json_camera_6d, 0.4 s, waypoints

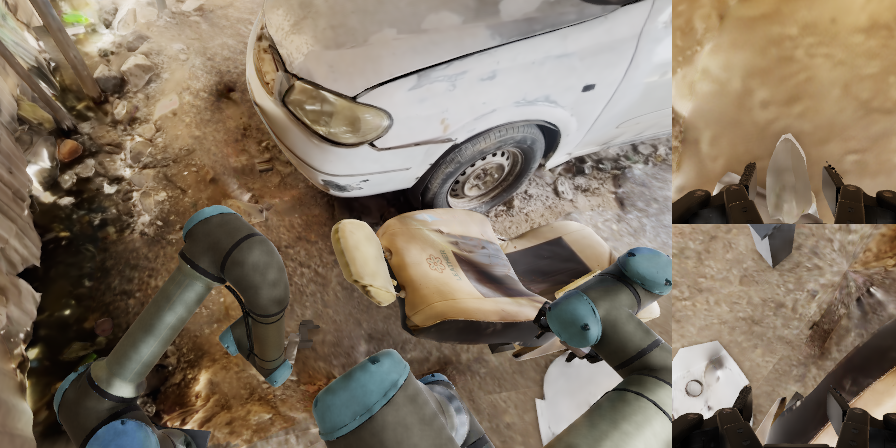R 478 264 785, 0 63 78, -71 -55 45, 64. L -206 425 1284, 0 63 78, -25 -75 61, 56. Camera 1171, 0 -63 -78
{"right": {"position": [0.478, 0.264, 0.785], "rotation": [-0.706, 0.551, -0.445, -0.708, -0.546, 0.447], "gripper": 0.064}, "left": {"position": [-0.206, 0.425, 1.284], "rotation": [-0.968, 0.192, -0.160, -0.250, -0.753, 0.609], "gripper": 0.056}}

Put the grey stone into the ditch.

{"right": {"position": [0.478, 0.264, 0.785], "rotation": [-0.706, 0.551, -0.446, -0.708, -0.547, 0.446], "gripper": 0.064}, "left": {"position": [-0.206, 0.430, 1.290], "rotation": [-0.969, 0.190, -0.159, -0.248, -0.753, 0.609], "gripper": 0.056}}
